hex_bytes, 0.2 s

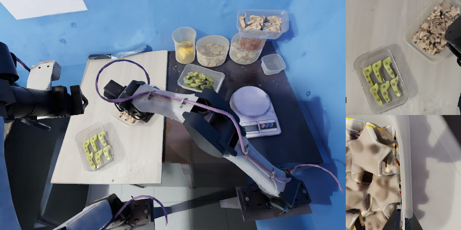R -185 639 351, -6 92 39, 79 29 -54, 3. L -324 384 240, -6 88 47, 99 1 11, 90. Camera 703, -10 89 45, 99 11 0

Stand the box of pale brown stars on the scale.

7F77FF800800800800FF2800800800800800800000
